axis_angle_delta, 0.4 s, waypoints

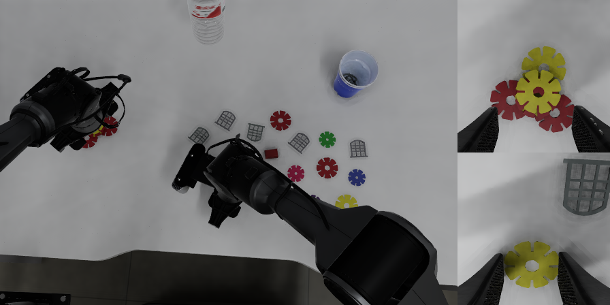R 244 -17 12, 1 1 -100, 93 -38 0, 40. L 351 250 46, 12 16 -98, 80 -60 0, 57. Camera 104 -22 874, 24 2 -97, 7 -100 0

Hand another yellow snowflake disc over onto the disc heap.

right position: -1.1 0.1 6.3; rotation: 0.59 0.68 -0.44 6.8; gripper: 2.8
left position: -6.0 -6.7 4.3; rotation: -0.87 0.35 0.35 27.9; gripper: 5.7
